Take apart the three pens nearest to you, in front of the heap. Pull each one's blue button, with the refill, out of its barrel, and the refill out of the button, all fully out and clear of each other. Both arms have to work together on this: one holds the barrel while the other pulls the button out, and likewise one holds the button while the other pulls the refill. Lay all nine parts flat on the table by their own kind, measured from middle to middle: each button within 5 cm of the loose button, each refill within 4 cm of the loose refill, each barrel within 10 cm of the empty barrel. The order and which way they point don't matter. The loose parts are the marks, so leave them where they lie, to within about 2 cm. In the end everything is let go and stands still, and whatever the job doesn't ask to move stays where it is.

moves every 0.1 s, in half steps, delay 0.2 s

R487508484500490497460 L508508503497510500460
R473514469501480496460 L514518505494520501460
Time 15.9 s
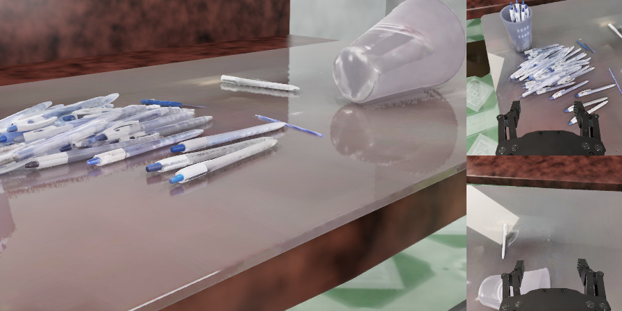C518 R555491459438558553567502575073e649440366 L469492353470559575592497539072e546420259

R460522452500470493460 L517526507493530503460
R453526442500464490474 L523530509490536503475
R448528439500462490486 L523532509489538505487
R448528439501462491500 L523532509490538503500
R449528440502462490500 L523534509490538503500
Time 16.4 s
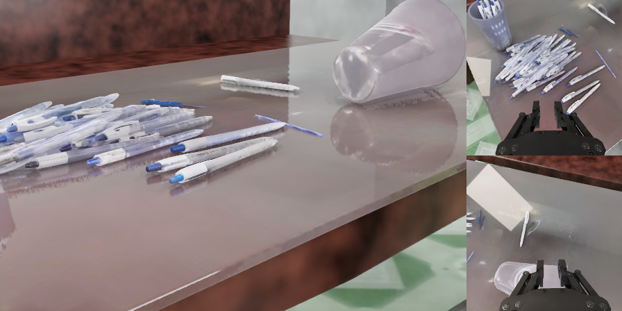C518 R545496446431563536545499589016e652440374 L474499355489564576599502513016e535420257

R451528438501462488500 L523534509489538505500
R448526439500460490500 L525532510490538503500
R448528439501460491500 L525532510490538503500
R449530440501462491500 L523532509489538505500
R451530438500462490500 L522532511490538503500
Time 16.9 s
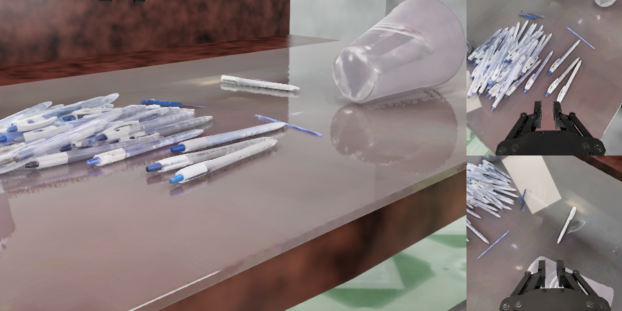C518 R532504430428569511510495599016e649443389 L481507357513571569597504478016e519421258

R450532443501462488500 L522532511490538503500
R450534443502462490500 L520532509490538503500
R449538440501462491500 L522530511490540503500
R448542439500462490500 L521530512490538503500
R448546442501462491500 L521530512490536503500
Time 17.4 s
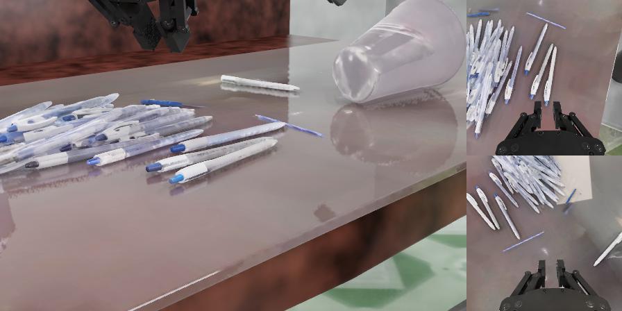C518 R520513414436576487476496597016e637447402 L488516358533578554583503445016e505424265

R448548442501462491500 L521530512492536504500
R453556442501462488500 L515522510495528504500
R453558445501462491500 L510514510496520502500
R463548459502472494500 L507508505497510500500
R476538471502480494500 L502502504e484494506
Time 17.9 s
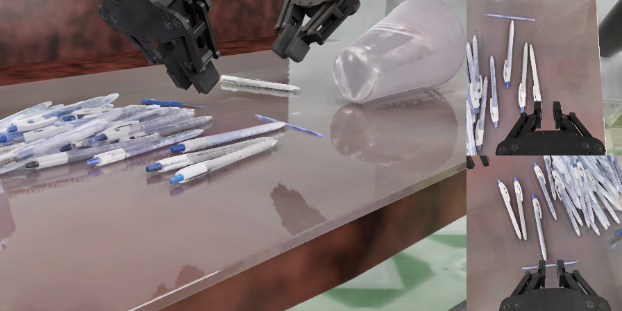C518 R507526398450580467444499583016e618449410 L492522360544582537565500424016e497428273

R489520488501490496500 Le484492501
R497506498 L498502496
hold
hold
hold
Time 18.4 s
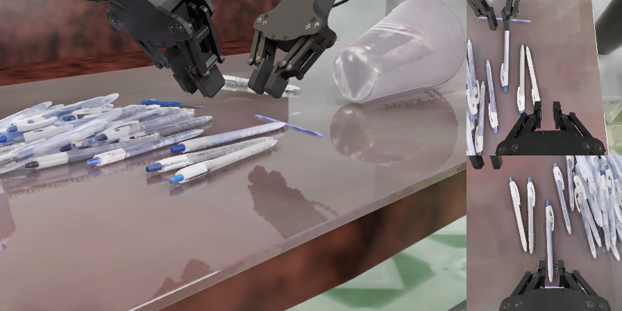C518 R504531395455582464437500578016e607448411 L493523361544582537564500423016e495428274

R495512497
R490526493
R493528493
R498526499
R499524502
R499522502 Le487492501
R500516500 Le486492502
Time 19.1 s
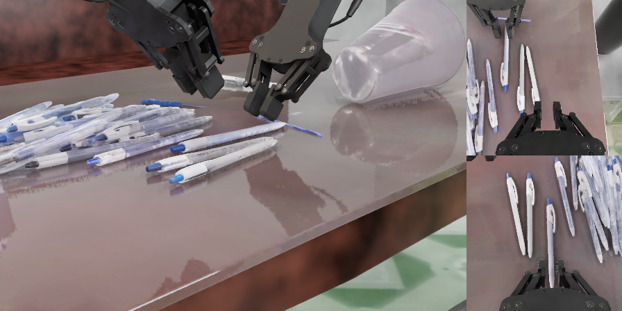C518 R503537394456582463437501578016e603448410 L493523360544582537564500423016e494428274

R500512500e492496511
R497506500500498500485e494496513
R500502503503498500485
R502502501502500501492
R501502498500500500492
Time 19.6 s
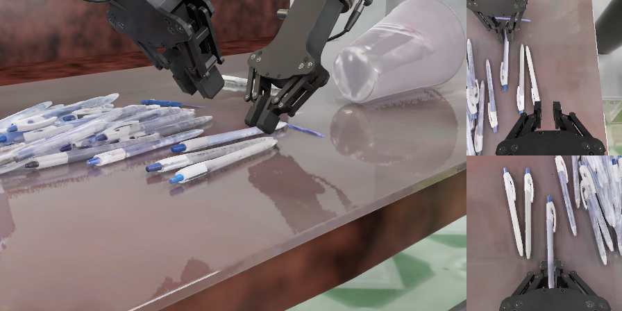C518 R502540394456582463436500577009e602447411 L493523360544582537564500423016e493427274

R503502500500500500492
R504476498
R505452496
R529446476
R554450458
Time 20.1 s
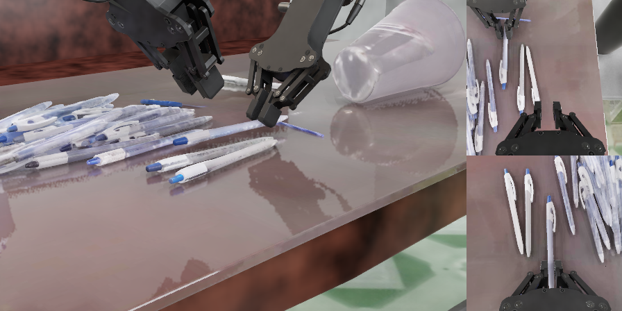C518 R503535394456582464437500577009e606448411 L493523360544582537564500423016e493427274

R572466443 L514510505
R570472439 L527522507
R556482451 L533524509
R541488466 L530522506
R520494485 L517512504
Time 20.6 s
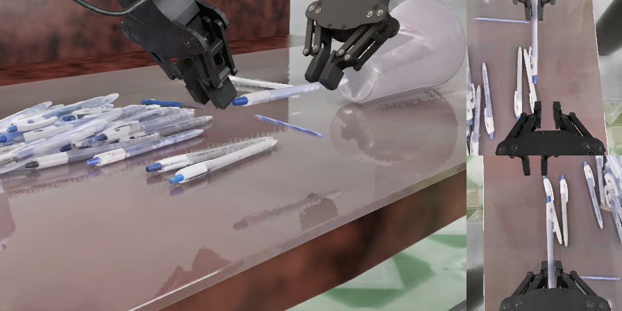C518 R518527382456582464436500577010e622449410 L497526361544582536564500423016e494428275

R507498493 L506504502
hold
hold
hold
hold
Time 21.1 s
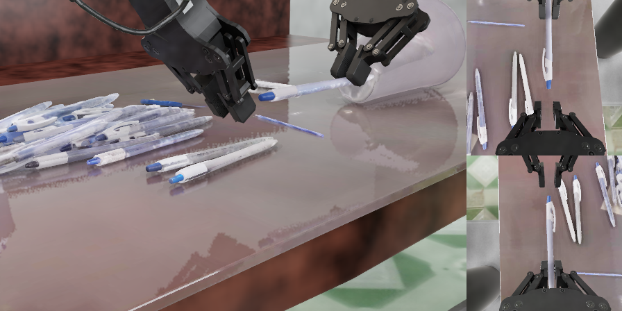C518 R521526380455582464436500577010e626449409 L498528362544582537564500423016e496430276

hold
L514500508
L527500517
L531498522
L528498520
L517498514
L510498507
L502498504500500500484
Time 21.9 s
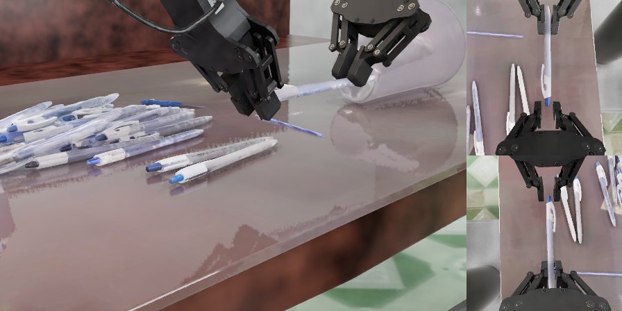C518 R521526380455582464436500577010e626449409 L504528366544582536564500423016e497432277

L502498501500500500484
L503498502501502498494
L503498502
L502498504
L502496504
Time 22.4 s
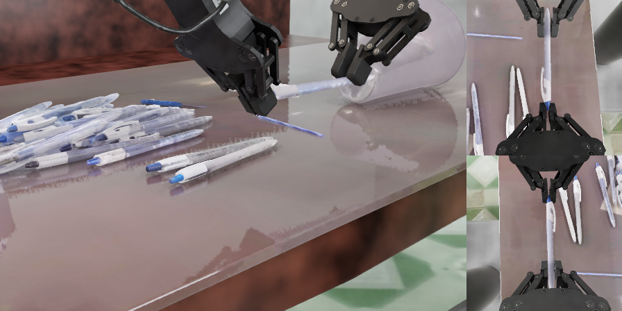C518 R521526380455582464436499577010e627448409 L504528366544582536564499423004e497432277

L502496504
L503498502
L503498502
L502496504
L502496504
L502498504
L502498504
L502496504
L502496504
L503496502
L503496502
L502496504
L502496504
R505500506 L498496499
R510500510 L492496494
R524500522 L480498486
R537502531 L472500478
R545502537 L465500470
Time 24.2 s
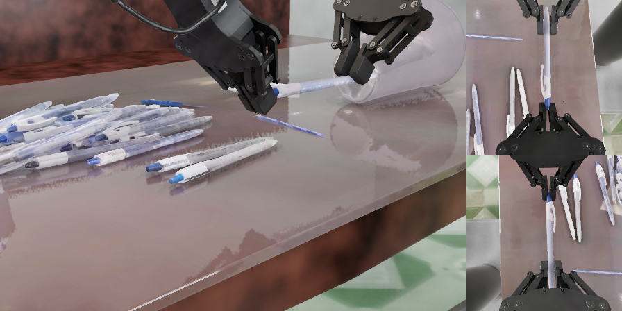C518 R523526382455582464436499577010e629447410 L502528365545582536563500423004e497431277

R548500536 L459500464
R547498538 L461500465
R546496539 L467500470
R517484549500512500492 L483500483
R488472555500522500492 L494502491
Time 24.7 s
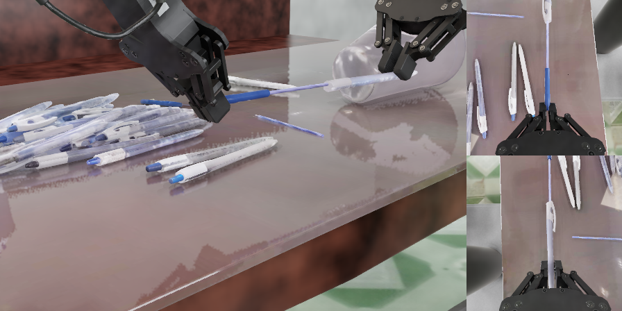C518 R535526392456582464436500577010e637444413 L494527358545582537563500423004e494428275

R457460561499530502492
R448458566499536502492
R438462571500538503492
R434470576500538503492
R431480581500536503492
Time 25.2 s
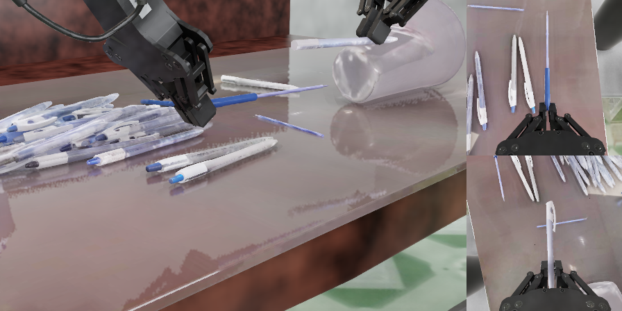C518 R527518409448582477460501592010e636445413 L493528357545582536563500423004e494428275

R428488589500536503492
R428496589500536503492
R429498590500536500492
R436510580500534500492
R440518575500532503492
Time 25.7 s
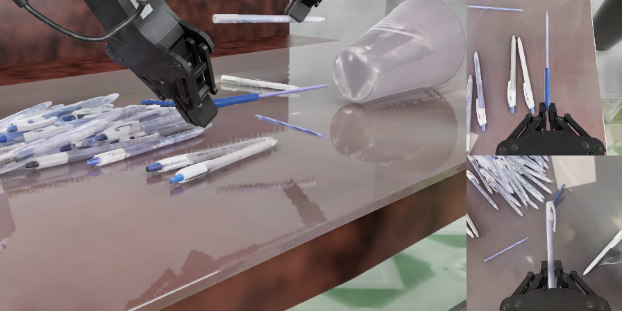C518 R510517430444582495492500600010e623448409 L493528357545582536563500423004e494428274

R455534554499526502492
R466538542500520500492
R479550527500514500492
R485556518499512502492
R494558508498510499492
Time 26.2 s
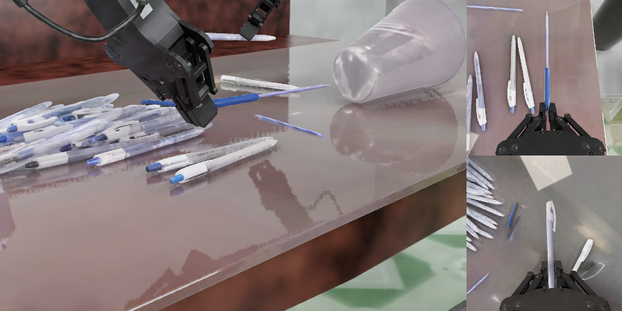C518 R499526443443582508513499599010e607449407 L493528357545582536563500423004e494428274

R498554503498508499492
R496540502e484494513
R499530502e490494518
R499516504
R499508502
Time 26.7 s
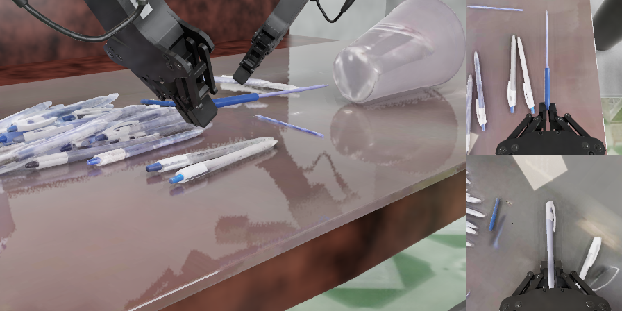C518 R499538444444582510519501598010e601448407 L493528357545582536563500423004e494428274

R494500501
R496498499
R496498499
R496498499
R496498499
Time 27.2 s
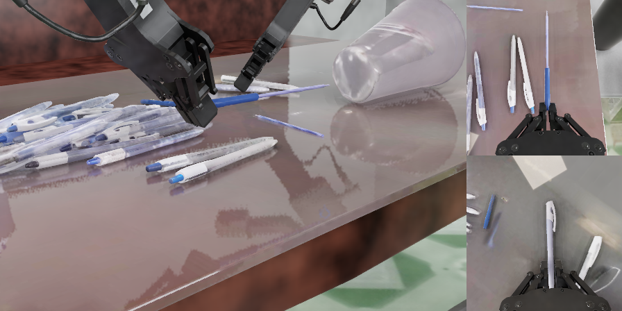C518 R499540445444582510518500598010e600448408 L493528357545582536563500423004e494428274

R496498499
R496498499
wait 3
R500498500502500501514
R500498500502500501508
hold
R503504500
R503504500
hold
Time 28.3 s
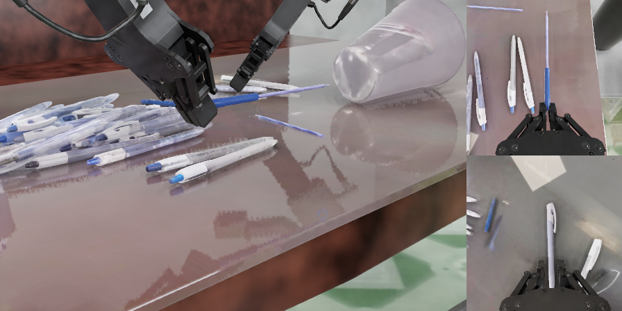C518 R498539445443582511518500598017e601448408 L493528357545582536563500423004e494428274

R501472498500494500500
R502444497500490500500
R503418478500482500500
R505410455500472500500
R508434423502466501500
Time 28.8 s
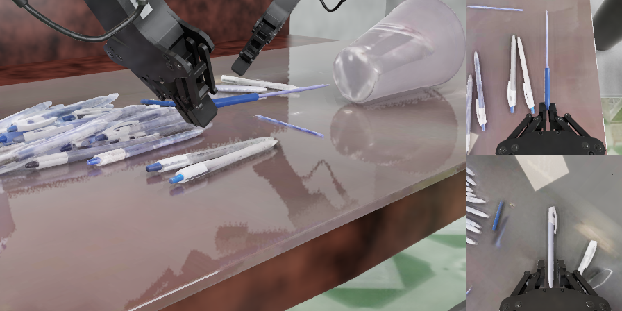C518 R499530443444582506511500599017e606448409 L493528357545582536563500423004e494428274

R513460402502464501500
R520488385498464499500
R519496389500466500500
R519500386500468500500
R518502383500468500500
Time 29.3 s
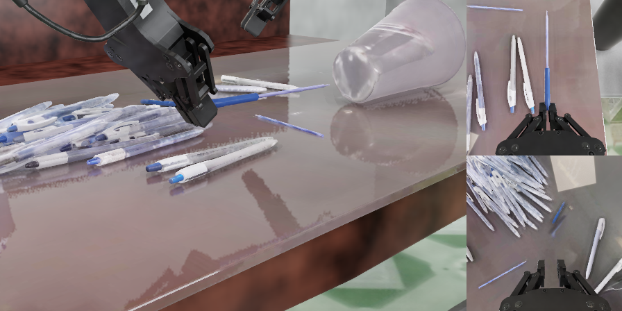C518 R502520419444582489480500598017e615449411 L493528357545582536563500423004e494428274

R520502385500466500500
R520500385500466500500
R519500389500466500500
R519500386500466500500
R516502401500470500500
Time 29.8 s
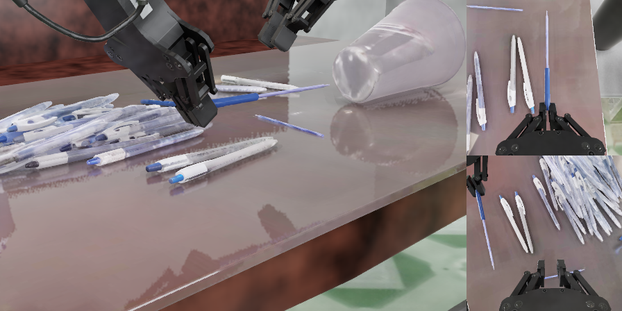C518 R507520389450582473452500588017e618449410 L493528357545582536563500423004e494428274

R511502415500474500500
R506516450500484500500
R504526473500492500500
R505534493
R501534496
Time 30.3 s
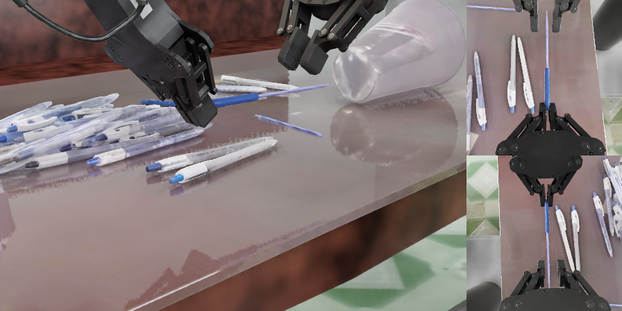C518 R510523372455582463437500577017e615449409 L493528357545582536563500423004e494428274

R501522498
R503508500
hold
hold
R500498500
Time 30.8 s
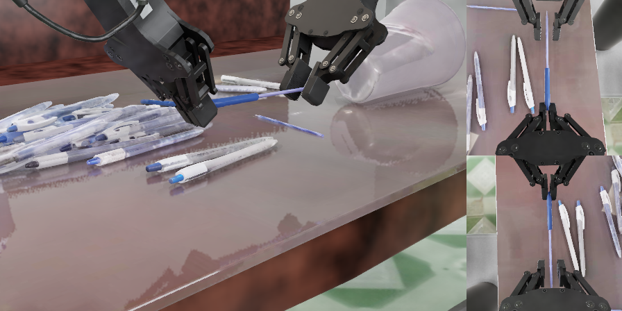C518 R510527371456582464436500577017e614450408 L493528357545582536563500423004e494428274

R500494500
R500496500500500500483
R502500501500500500483
R503502502500500500493
hold
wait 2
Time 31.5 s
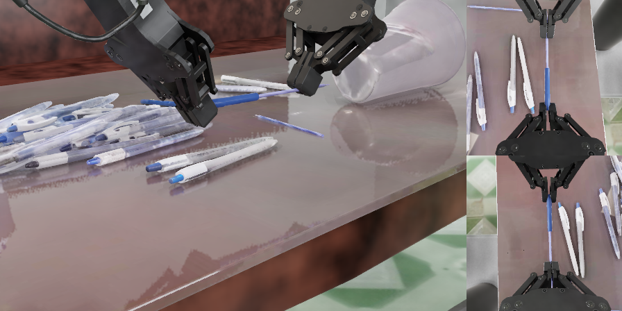C518 R509526371455582463436500577001e615449408 L493528357545582536563500423004e494428274

R508502506
R513502509
R522500518
R526498523
R528498527
R529498525
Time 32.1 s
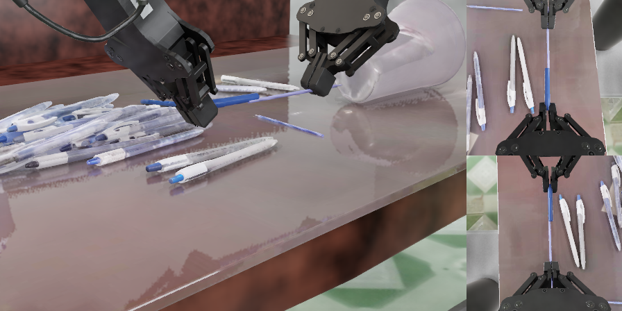C518 R514527374456582464436500577001e618449410 L493528357545582536563500423004e494428274

R517498514
R505498503
R497496498
R497498498
hold
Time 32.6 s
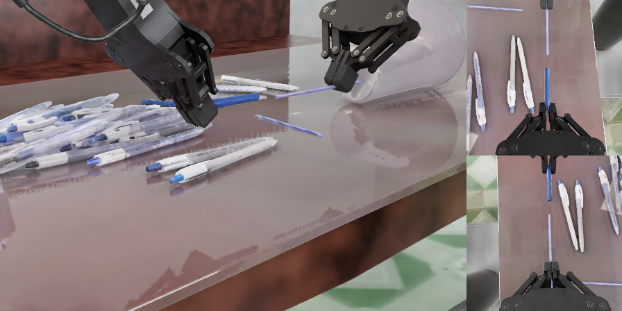C518 R518527378456582464436500577001e623448411 L493528357545582536563500423004e494428275

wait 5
R499500509500510500500 L496496529498490503498
R500500517500520497500 L491492557495482504498
R503500524500530497500 L490484594498474503498
R500500527500538497500 L486484610495470504498
R503500527500540497500 L489484620495470504498
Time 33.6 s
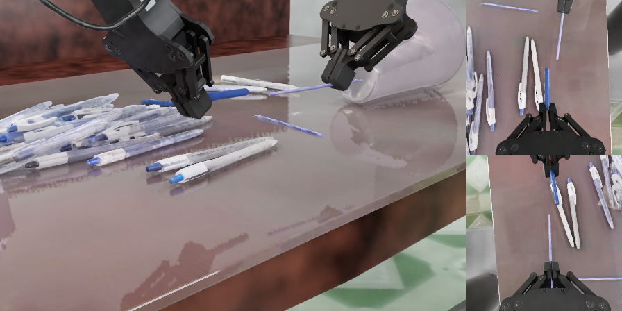C518 R517527381452582470447500585001e625449408 L490527366538584538573498432004e495432279

R502498526500538497500 L487484623497472505498
R503498527500538497500 L487488623497472505498
R502498528498538499500 L486494620497472505498
R502500528498538499500 L486496620496474502498
R502502528500540497500 L488496618496474502498
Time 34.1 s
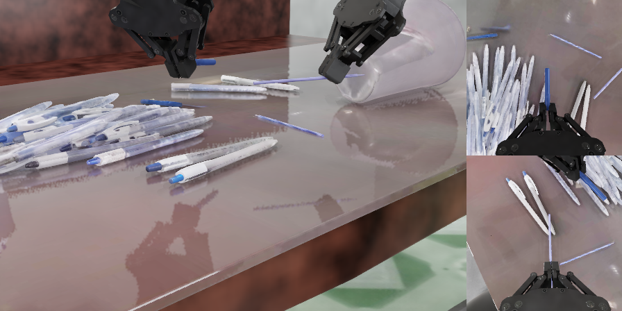C518 R517527389446583488480501598001e629450395 L486525395523588541589498454004e498442297

R503500527500540497500 L486494620497474505498
R503500527498540496500 L488496618495474504498
R503502527498538496500 L491510599496480502498
R503504527500538497500 L492524580496484502498
R504506515498522499500e493498478 L497520539497490500498e513498551
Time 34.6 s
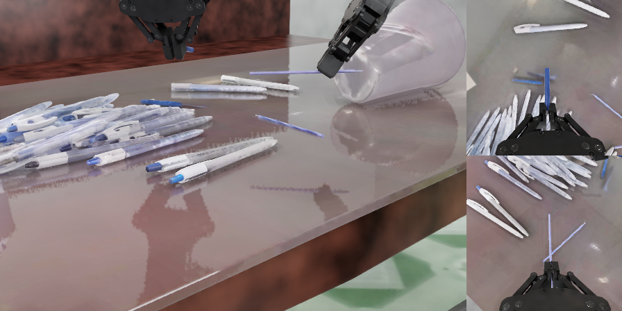C518 R517527397447584508516501599001e629450380 L482526423510591541597500476004e502447320

R504506515498524499500 L501526520500496500498
R503504517501516498500e493500495 L497524505e507500515
Re502502514 L503510502e503500507
Re504504525 L502498504e500500503
R498502513503516500500 L500522507500498500498
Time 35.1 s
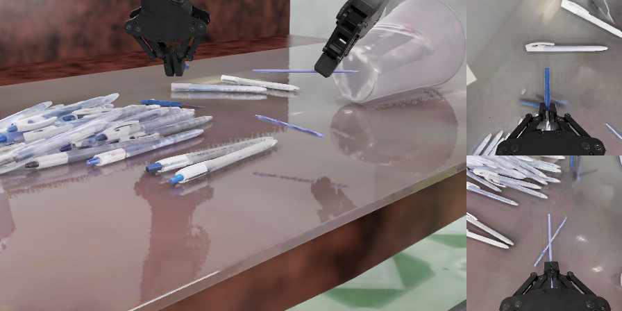C518 R518528400450585516533502594001e627450374 L481532428508591540598500481004e504447330

R498502513503516500500e490500493 L501522506e506498516
Re500502514 L503508502e503500507
Re504504525 L502498504e500500503
R498508513501514498500 L502510504
R498508513501514498500e488502496 L502510504e501498508
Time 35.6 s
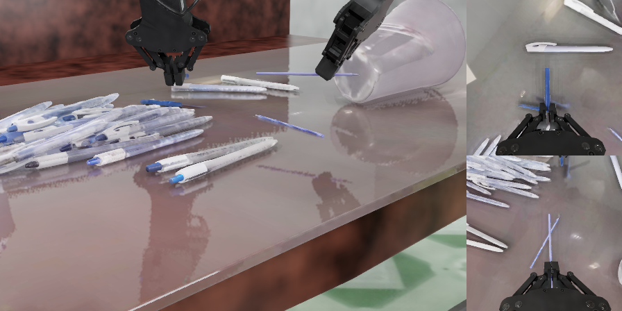C518 R518528401452585520540501591001e626450376 L481535428507591540598500481004e505447332

R499504502e498502513 L502504501e499500504
Re506504523 L500498503e500500503
R498508513503514500500 L500510503
R500530517501522498500 L502512504
R501546508498522499500 L503510502
